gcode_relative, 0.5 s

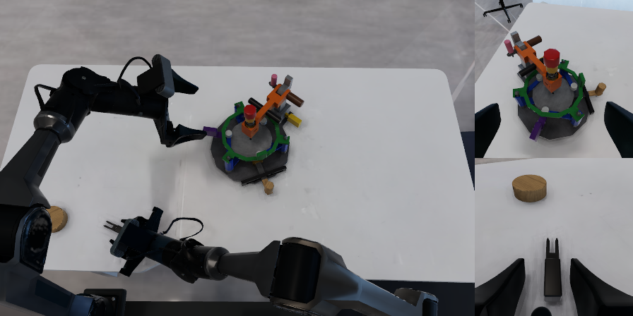R 170 280 26, 33 81 -48, 93 -37 1, 41. L 373 103 226, 18 -80 -57, -98 -22 0, 99. Camera 2 1 852, 40 2 -92, 2 -100 -1

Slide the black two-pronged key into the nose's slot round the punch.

T1 G91 G1 X-0.3 Y-0.1 Z0.1 A0.0 B0.0 C0.0 S41.4
T2 G91 G1 X0.0 Y0.0 Z0.0 A0.0 B0.0 C0.0 S99.7
